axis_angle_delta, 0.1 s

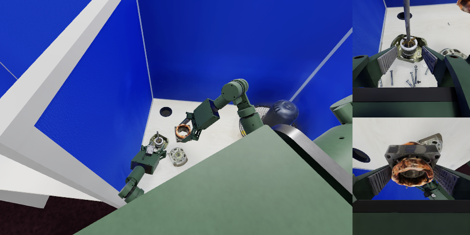R 436 -257 127, 21 53 -82, -93 37 1, 77. L 476 -138 44, 56 -53 -64, -68 -73 0, 56. Base. Head -30 55. Camera 106 -34 828, 50 -29 -82, -49 -87 1

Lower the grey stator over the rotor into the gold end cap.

right position: 2.0 3.2 2.4; rotation: -0.07 -0.01 -1.00 5.6; gripper: 6.6
left position: -0.1 0.1 -0.2; rotation: 0.41 0.82 0.40 0.4; gripper: 5.6
base: 0.0 0.0 0.0
head: 0.0 -0.1
